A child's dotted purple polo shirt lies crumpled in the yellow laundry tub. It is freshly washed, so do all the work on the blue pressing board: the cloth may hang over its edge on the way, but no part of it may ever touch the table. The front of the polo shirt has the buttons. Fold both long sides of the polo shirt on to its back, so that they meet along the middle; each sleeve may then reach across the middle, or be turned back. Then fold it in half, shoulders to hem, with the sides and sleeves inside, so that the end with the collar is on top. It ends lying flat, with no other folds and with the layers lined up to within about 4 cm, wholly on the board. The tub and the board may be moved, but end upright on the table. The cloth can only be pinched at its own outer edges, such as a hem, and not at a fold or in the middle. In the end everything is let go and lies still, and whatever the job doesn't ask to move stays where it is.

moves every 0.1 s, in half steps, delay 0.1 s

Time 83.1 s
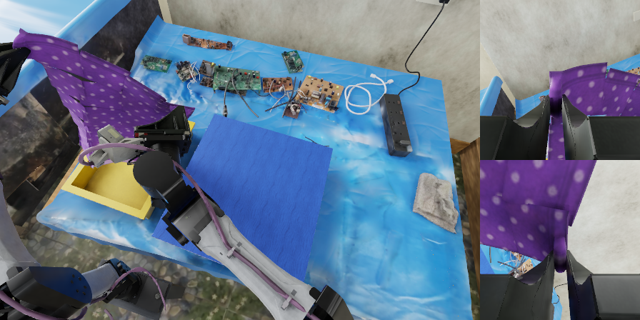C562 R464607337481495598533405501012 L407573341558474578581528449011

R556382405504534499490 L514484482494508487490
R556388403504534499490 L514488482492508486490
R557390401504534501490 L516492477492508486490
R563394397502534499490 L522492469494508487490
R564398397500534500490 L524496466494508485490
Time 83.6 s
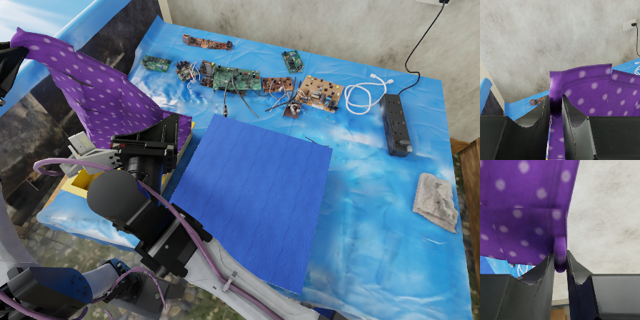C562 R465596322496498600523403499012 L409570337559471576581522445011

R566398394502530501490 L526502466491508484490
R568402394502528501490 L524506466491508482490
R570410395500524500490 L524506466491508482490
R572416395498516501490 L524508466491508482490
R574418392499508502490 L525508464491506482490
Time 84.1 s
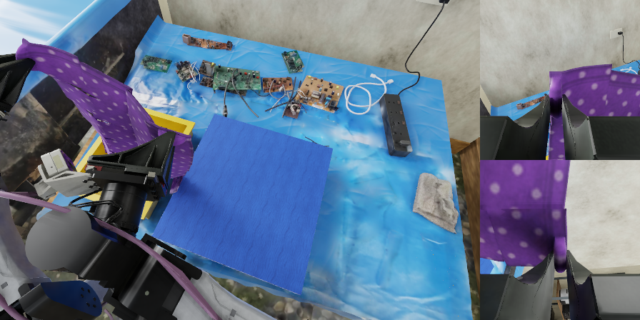C562 R469587306509500600512401499012 L415570330561469573579517441011

R572418395500502508490 L525508464491506484490
R575422396499494513490 L530508458494506485490
R575430398498490515490 L532512458494506485490
R572436407497488519490 L529514463491506484490
R573442411496486524490 L533518464491506484490
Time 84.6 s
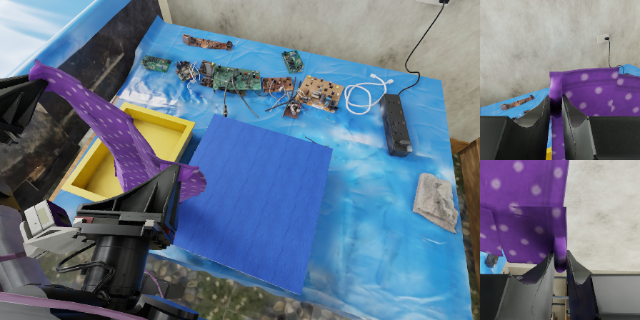C562 R474580287504506600500400506012 L423572320562467572578511438011

R575450412495484526490 L535522463491508484490
R568456431498490530490 L530518473494506487490
R574464438495492533490 L535522478492508488490
R581474440492494529490 L544528477493510490490
R582486444492496531490 L555538482494512493490
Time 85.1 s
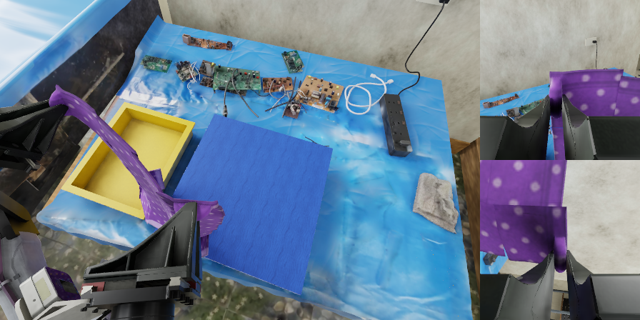C562 R483576273492513599495401513012 L432575311563466570576504435011

R571498457492500538490 L557542490498510499490
R570516476495508533490 L557546503502504506490
R575520487495512535490 L555544512508498512490
R579530501497518528490 L551544525514490519490
R584534510500522523490 L544542538516484520490
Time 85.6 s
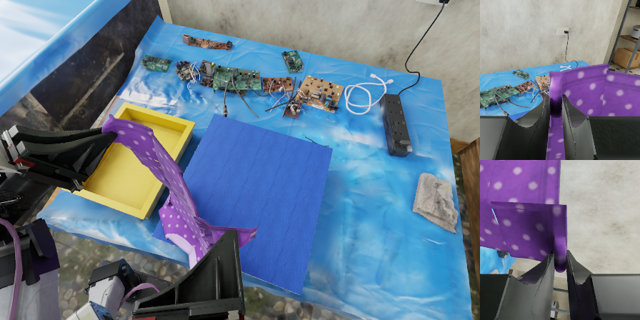C562 R494581267491520598501402520012 L447587308569472566566487426011

R569522510502520520490 L521526538518480518490
R569524518502524516490 L517532545511478516490
R572530526503530512490 L525542551502482514490
R562520520505524509490 L520538542499486511490
R555516520505524509490 L516542550497486511490
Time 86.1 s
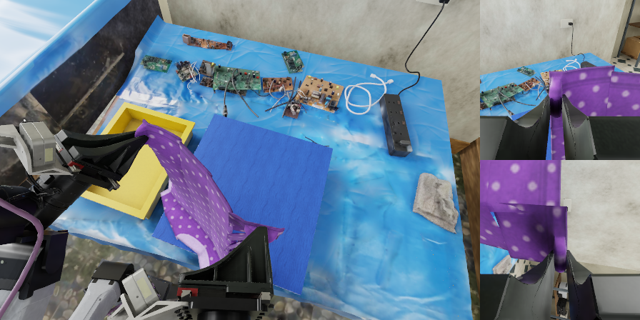C562 R503590271505522597507403522012 L455594312569475568569496428011

R558518523505528509490 L521548552493488512490
R563522530504532507490 L531554552491492511490
R558524529504532505490 L531556552489494511490
R551526527505530503490 L528554548491494511490
R547528526504528501490 L529548544493496510490
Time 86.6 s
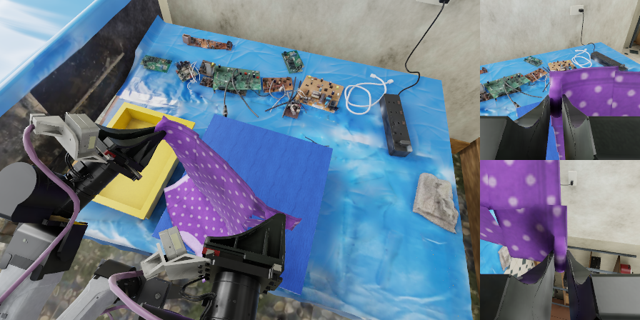C562 R512597278524524594512403521012 L461603321567484573573497432011

R541532528502526499490 L530546541493498510490
R537532529500526500490 L532546539493498510490
R537532527495524504490 L533546536493500510490
R535534528491522505490 L534548534493500510490
R539538528486520508490 L535550536491500511490
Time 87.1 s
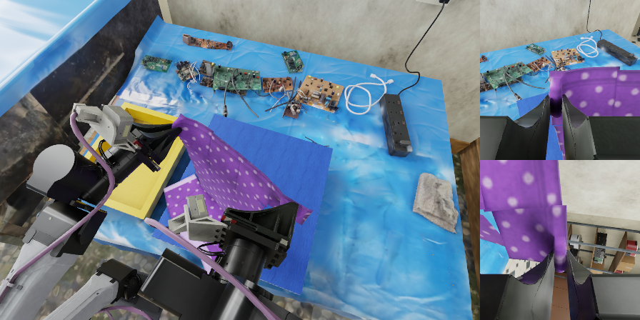C562 R519605285540528587515404523012 L466611328566491575575498434011

R540542530482518511490 L537556537489502511490
R541552536479514514490 L541564542487502512490
R542560538474510511490 L545564541489502513490
R536544523478504504490 L537550529493502510490
R536540519481498505490 L537550529493502510490
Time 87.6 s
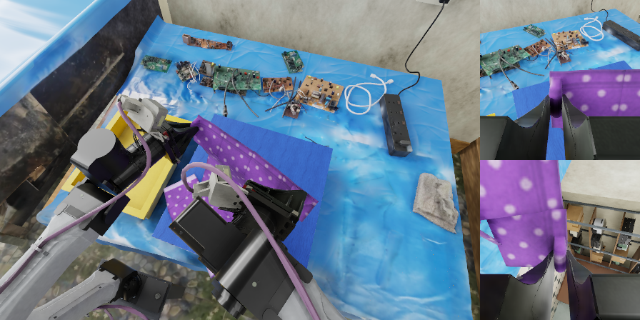C562 R526616294547543577528410533012 L473623336566504575575497434012

R540544524484498509490 L540552532491502511490
R542534517485498506490 L540552530491504511490
R546534516485496506490 L540550532491504511490
R545540521486494510490 L543540534494504508490
R541530513490496507490 L539528528496504507490
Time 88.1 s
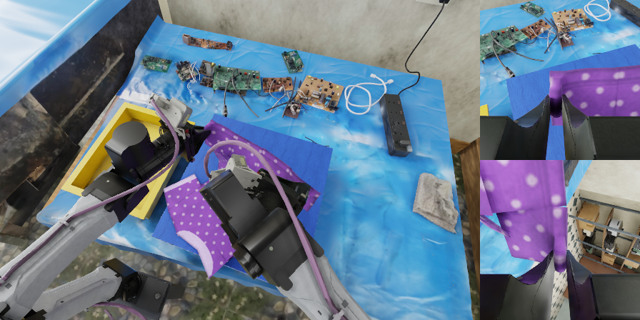C562 R531626302545552573534415540012 L477634342565514575576497435012

R539534514487494506490 L542530532496504507490
R539538520490494507490 L548526536498504507490
R535528513491496507490 L542518532499504504490
R537532513490496507490 L544528531495504505490
R537538521492496508490 L548528536495504505490
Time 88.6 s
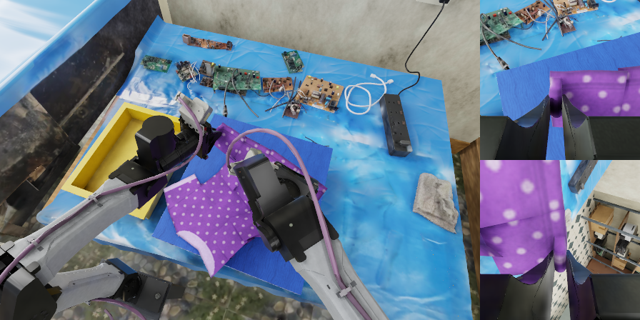C562 R538637309541560568539420547012 L483645348563524574576497435012

R532532516491496507490 L544518531499506504490
R532540516489494505490 L545530533497504505490
R532546526490494507490 L550532536496504507490
R528544517489496505490 L544522531497504505490
R527550522487496504490 L544530531497506505490
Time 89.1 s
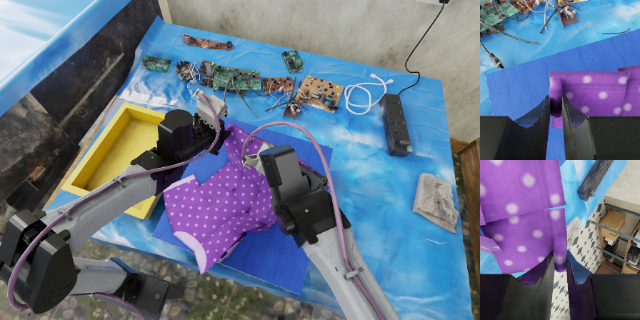C562 R545644315538565566544424549012 L489653354562530572576497436012

R528556527487496506490 L547536535495506505490
R537564535486496508490 L556548543494506508490
R541572536483496507490 L559556541492506508490
R524548520489494505490 L545536527495504505490
R525546522488494508490 L545532529494504508490
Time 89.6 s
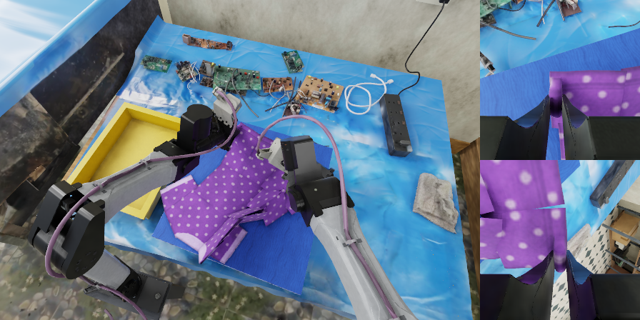C562 R552655323534571562547430554012 L496663362561538570576497435012

R529546529486496510490 L550532536490504509490
R529540529488498510490 L549528534494506508490
R529534537489496511490 L549536534490506509490
R528520548494496514490 L551536535489506511490
R525508543497496513490 L549526534492504508490
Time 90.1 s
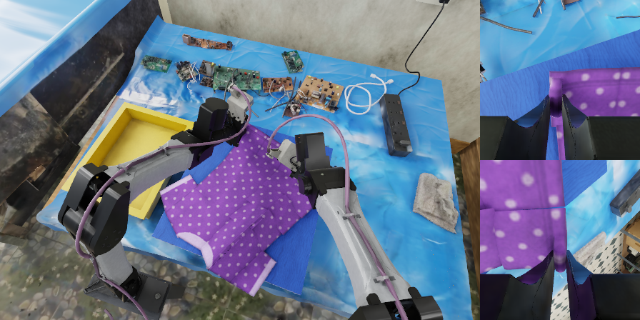C562 R558668328529580553551440562012 L501670368557548567577498436012

R522516535495496512490 L548520530493504506490
R517512532494496510490 L545514527493504506490
R520510534496496509490 L543510527495506505490
R515504525498498507490 L536510519497506503490
R512500520497498505490 L533510516497506503490
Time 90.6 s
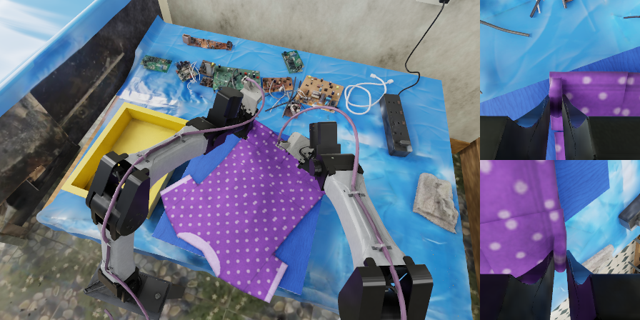C562 R564675334524584548555447565012 L506673374554555564577498436012

R509494518 L533510514497504503490
R511494518501498504490 L533510514
R513494515 L532510510498506501490
R511494518501498504490 L529512508497506503490
R511494518 L529510508497506503490
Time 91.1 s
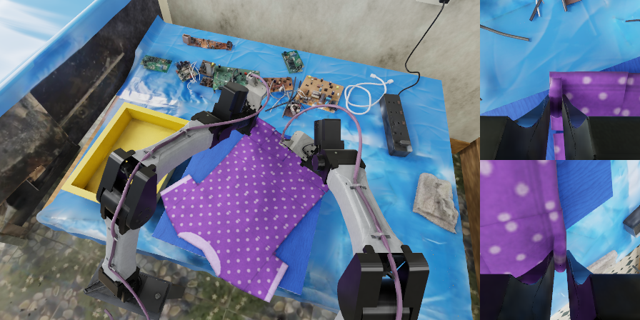C562 R566678337521586546556451566012 L509673377553557562577498436012

R511494516501500502490 L530510510
R510490512 L529510506
R507486509 L526512503
R504484507 L523512500
R505484505 L523512500
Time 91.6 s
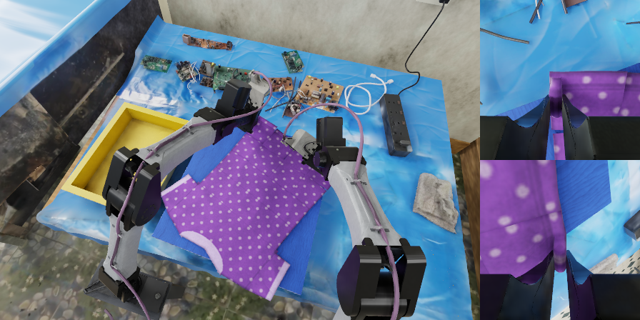C562 R567679339520587545557452567012 L510673378553558562577499436012

R505484505 L523512500
R505484505 L523514500
R504486505 L518514497
R501492502 L512508497
R500496500 L506508498
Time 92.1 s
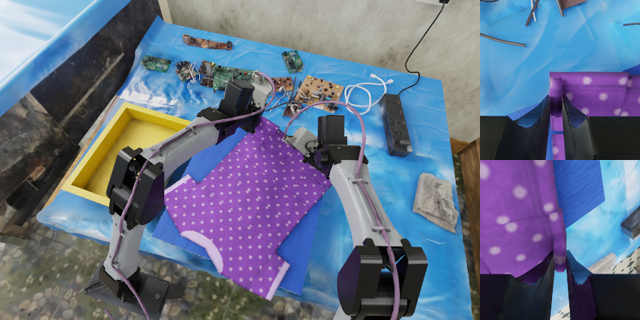C562 R567678339520586546557451566012 L512674378554558561576499435012

L502508499
L500508500
L499508498
L499508498
L499508498
L499506498
L499506498
L499506498
L499506498
L499506498
L499506498
L499506498
L498506499
L499506498
L499506498
L498506499
L499506498
L499506498498500501519
L499504498498500501519
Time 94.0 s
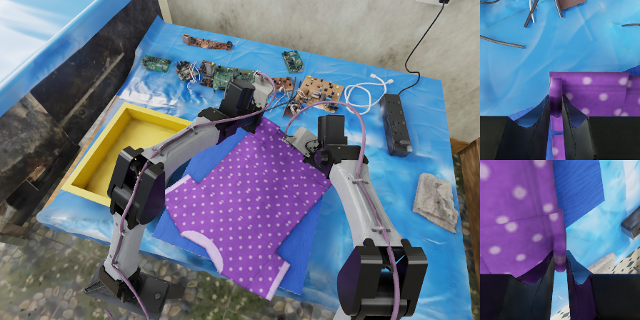C562 R567678339520586546557451566012 L513674379554558561575499434013

L499504498498500501515
L498488499
L500478500
L501478502
L500478500
